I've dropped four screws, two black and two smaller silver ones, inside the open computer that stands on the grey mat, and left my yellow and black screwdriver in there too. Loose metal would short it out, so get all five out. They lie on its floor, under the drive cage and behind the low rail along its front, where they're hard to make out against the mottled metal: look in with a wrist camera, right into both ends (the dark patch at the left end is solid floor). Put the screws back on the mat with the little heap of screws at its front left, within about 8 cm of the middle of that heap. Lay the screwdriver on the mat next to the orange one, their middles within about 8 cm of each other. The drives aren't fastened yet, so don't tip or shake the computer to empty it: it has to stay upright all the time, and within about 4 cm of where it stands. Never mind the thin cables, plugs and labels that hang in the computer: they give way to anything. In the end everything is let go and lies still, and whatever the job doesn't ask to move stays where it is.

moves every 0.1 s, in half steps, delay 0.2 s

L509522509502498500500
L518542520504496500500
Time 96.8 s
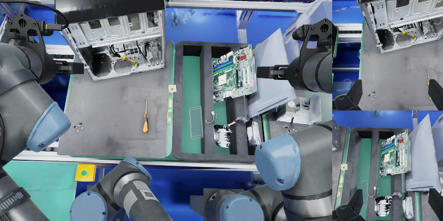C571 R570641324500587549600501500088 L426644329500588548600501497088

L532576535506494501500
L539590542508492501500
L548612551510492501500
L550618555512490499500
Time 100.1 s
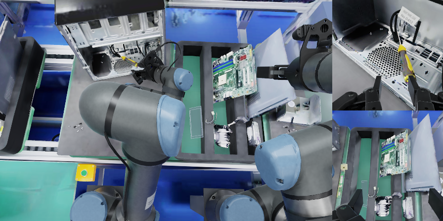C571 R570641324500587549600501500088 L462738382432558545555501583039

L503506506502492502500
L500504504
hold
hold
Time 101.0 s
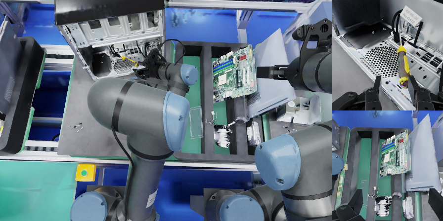C571 R570641324500587549600501500088 L460739388430554548556500583039

L461524547500502502500
L473526525495486494500
L487522507493476491500
L489512505495484492500
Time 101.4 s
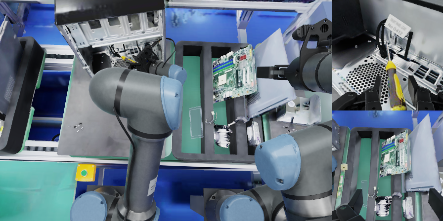C571 R570641324500587549600501500088 L454743395431553549558501582039

L494508505498490496500
L496504504500492496500
hold
hold
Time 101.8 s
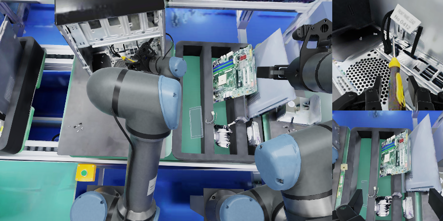C571 R570641324500587549600501500088 L453745396429556542551501586039

hold
hold
hold
L500498502500500500461
L500498502500500500461
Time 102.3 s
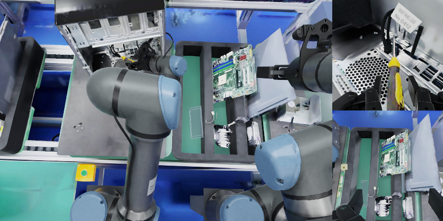C571 R570641324500587549600501500088 L453746396429557541550501586039

L500498500500500500464
L500500498500500500479
L500500498500500500480
L500502498500500500480
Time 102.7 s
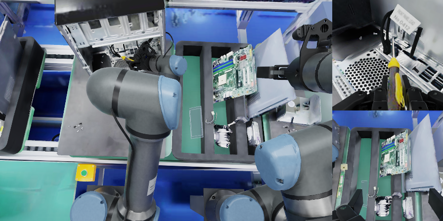C571 R570641324500587549600501500088 L453745396429557541550500587021

L500490498
L500480500
L500474500
L500478500
L500486500
L500494500
hold
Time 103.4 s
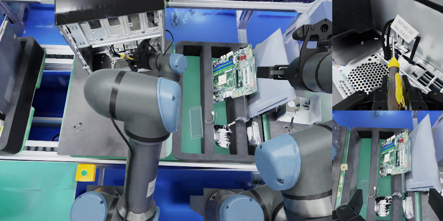C571 R570641324500587549600501500088 L453741396429557541550500587021

hold
L511500473
L524500447
L544498409500504500490
L555494393500508500490
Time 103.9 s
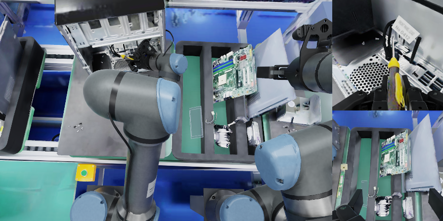C571 R570641324500587549600501500088 L455741390429557541550501586021

L565492374500514500490
L569490372500516500490
L566494368500536500490
L562494368502554500490
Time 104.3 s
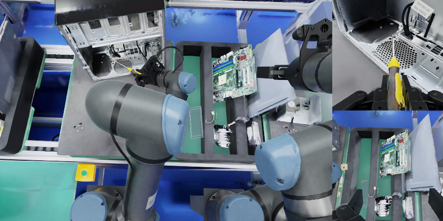C571 R570641324500587549600501500088 L466740368433557547558501581021

L558498367500570502490
L558496367500572500490
L558498367500572500490
L558500365500572500490
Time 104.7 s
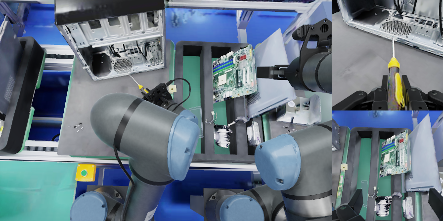C571 R570641324500587549600501500088 L477739344457557571586500552021

L551510382500562502490
L541520399498554502490
L527534435498530500490
L517540456498514500490
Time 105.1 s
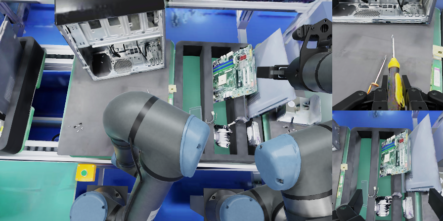C571 R570641324500587549600501500088 L486741324486556581599500517021

L510536479
L505526487
L502512496
L500506498
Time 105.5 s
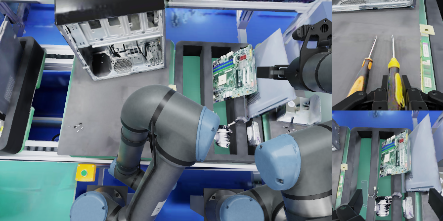C571 R570641324500587549600501500088 L488746319489557581599500513021

hold
hold
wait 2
L500498500500500500514
L500498500500500500508
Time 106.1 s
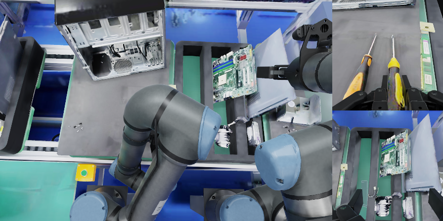C571 R570641324500587549600501500088 L488747319489557581599500513021

L500496500500500500508
hold
L500488500
L500478500
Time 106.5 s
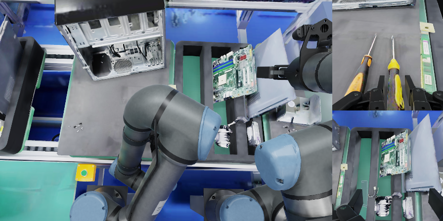C571 R570641324500587549600501500088 L488746319489557581599500513029

L500460500
L500450500
L473464529500488500500
L444484560500476500500
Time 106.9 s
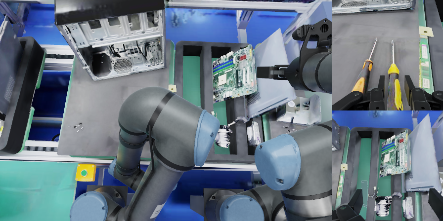C571 R570641324500587549600501500088 L488741319489557581599501513029

L412500596500464500500
L403498607500460500500
L396498616500458498500
L396498616498458498500
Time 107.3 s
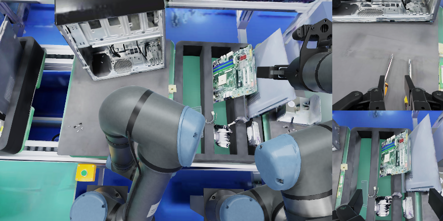C571 R570641324500587549600501500088 L473739336471557577594501534029

L396498616498458498500
L396498614498456500500
L396500614500456500500
L396500614500456500500
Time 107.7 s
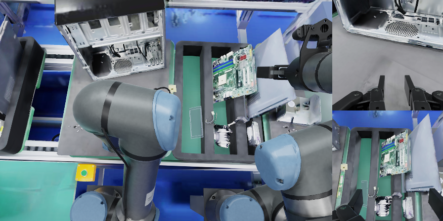C571 R570641324500587549600501500088 L456739354455559567583501555029

L396504614500466500500
L396510614500476500500
L399516610498490500500
L405516607
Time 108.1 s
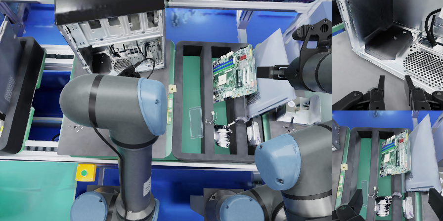C571 R570641324500587549600501500088 L438740375441558556569501573029

L421514587
L435510571
L459508547
L469504534
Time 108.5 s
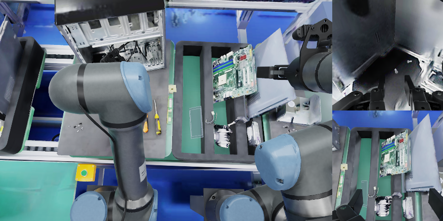C571 R570641324500587549600501500088 L423742391440559554568501574029

L486502516
L493502507
hold
hold
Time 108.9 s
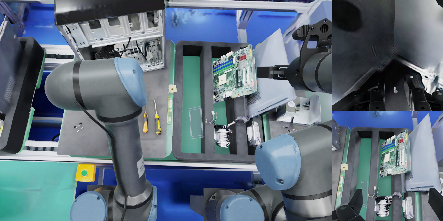C571 R570641324500587549600501500088 L419743395440559554568501574029

hold
hold
L498508504500500500491
L496518504502500500491
L496520504502500500493
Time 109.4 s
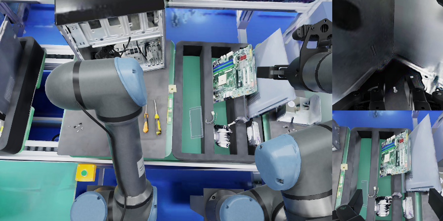C571 R570641324500587549600501500088 L419743396440559554568501574028

L498516502
L500506502
hold
hold
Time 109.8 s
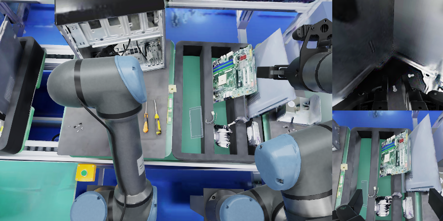C571 R570641324500587549600501500088 L419746396440558555568501574021

hold
L500500500500500500480
L500500500500500500480
L500500500500500500482
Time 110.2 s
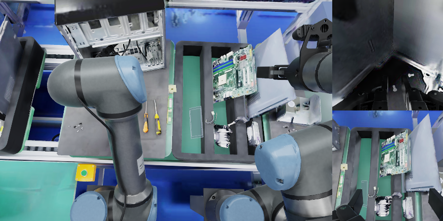C571 R570641324500587549600501500088 L419746396440558555568501574019

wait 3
L500492500
L500484500
L500480500
L500482498
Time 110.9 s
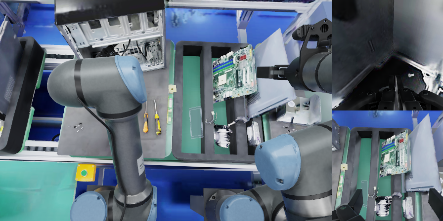C571 R570641324500587549600501500088 L419745396440558555568501574004

L500490498
L500494498
hold
hold
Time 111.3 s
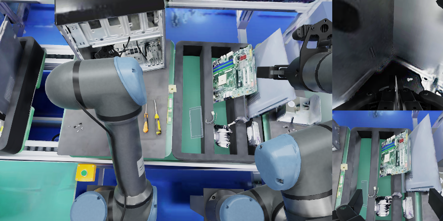C571 R570641324500587549600501500088 L419743396440558555568501574004

L507498475
L515496450
L527488415
L531484398
L525480381498502498497
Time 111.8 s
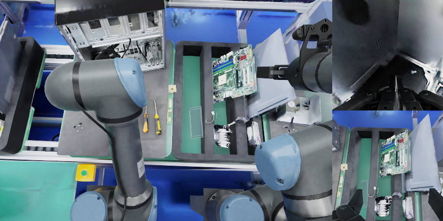C571 R570641324500587549600501500088 L422742386440559555568501573004

L514478374496504496497
L480488375482516486497
L453500378469526477497
L427510383461532470497
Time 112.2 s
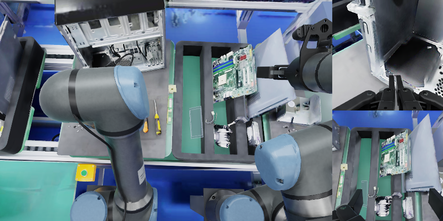C571 R570641324500587549600501500088 L424739366444562554570502571004

L425512383461532472497
L421512386463532472497
L423512386463532474497
L433514399467530475497
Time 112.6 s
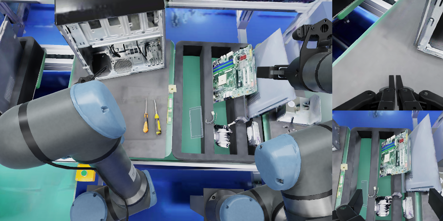C571 R570641324500587549600501500088 L409742343470585543585503552004

L442518412469526477497
L461524438480516486497
L471526457491506495497
L487526475
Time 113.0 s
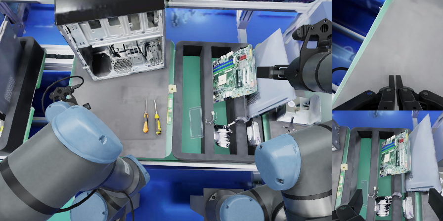C571 R570641324500587549600501500088 L399745328486594531592500540004

L492520483
L499510492
L500506496
hold
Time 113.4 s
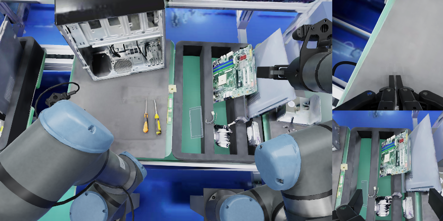C571 R570641324500587549600501500088 L398748325486594531592500540004

hold
hold
hold
L500500500500500498516
L500498500500500498516
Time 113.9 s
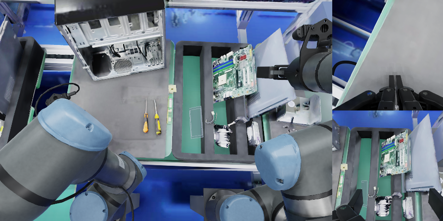C571 R570641324500587549600501500088 L398748325486594531592500540004

L500496500500500500516
L498494502
L504470514
L511448523
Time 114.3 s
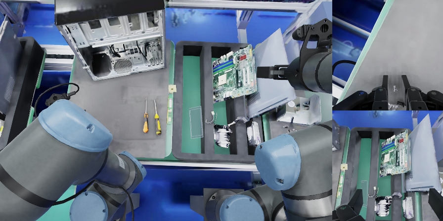C571 R570641324500587549600501500088 L398748325486594531592500540020

L539444558513498507500
L565462583526494513500
L594486606538492518500
L600498610540490520500
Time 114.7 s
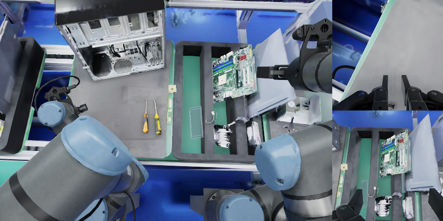C571 R570641324500587549600501500088 L404740334482591538591501541020

L605506611540490520500
L605504613540490520500
L588504623538488520500
L575508631536486520500
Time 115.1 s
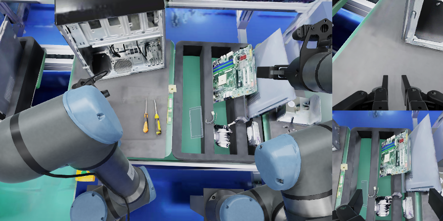C571 R570641324500587549600501500088 L424739357467573560588501547020

L523512640526484515500
L487514640517484510500
L455512638504484502500
L456512632496486498500
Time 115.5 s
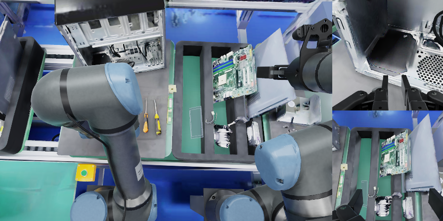C571 R570641324500587549600501500088 L428741378456560567584501555020

L462508609493490495500
L467508588494492497500
L480506557498494496500
L486504542
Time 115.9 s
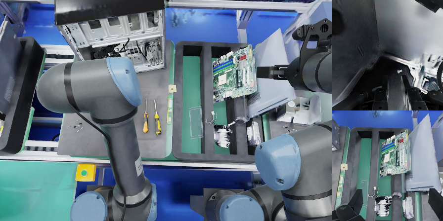C571 R570641324500587549600501500088 L421742400452562562579501561020

L492504517
L495502509
hold
hold
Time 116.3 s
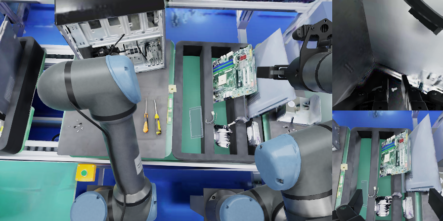C571 R570641324500587549600501500088 L420743404452563561579500562020

hold
L498510502
L497518506
L496522504
L498516504
L500508500
hold
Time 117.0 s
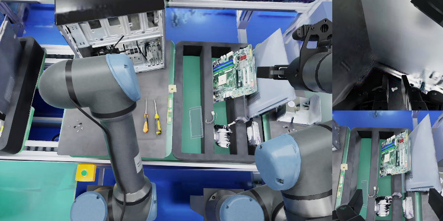C571 R570641324500587549600501500088 L419746405452563561579500562020

hold
hold
L500500500498500500481
L500500500498500500481
